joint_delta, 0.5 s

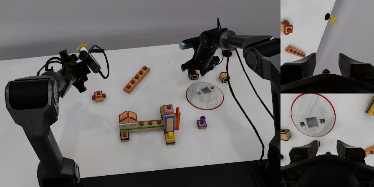R joints 15 123 -85 2 43 3, 440 -162 122, 25 6 -97, -22 98 1, 43. L joints -4 88 -38 32 -17 37, 404 259 237, 84 -19 -51, 54 37 76, 44. Camera -489 151 1047, 68 -7 -73, -11 -99 0

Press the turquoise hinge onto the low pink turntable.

R414585389546507342501 L500500500500500500501
